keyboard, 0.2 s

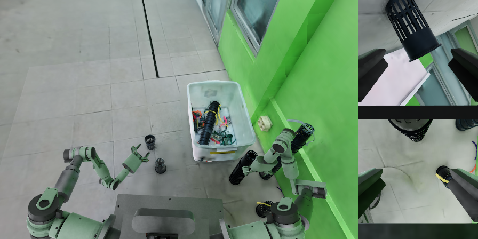R 436 1134 416, -1 100 0, 100 1 -4, 75. L -207 1377 686, 43 26 86, -72 -48 50, 74. Camera 1482, 2 83 56, 100 -3 0

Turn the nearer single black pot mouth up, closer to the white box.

L> f7 s14 k1 e1 l3
